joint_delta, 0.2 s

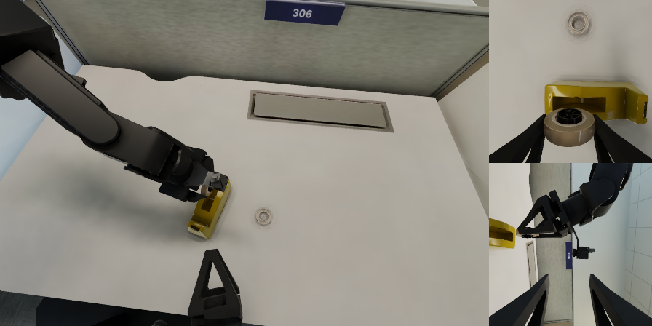R joints -27 22 50 -91 54 -1 -29, 414 64 196, 24 97 7, -2 -7 100, 43. L joints 74 -50 -105 105 68 18 -47, 445 217 118, 37 -14 -92, -69 -70 -18, 47. Camera 452 38 549, 20 40 -89, 91 -41 2

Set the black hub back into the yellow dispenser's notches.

R500500500500500500500501 L491511501498495504501495
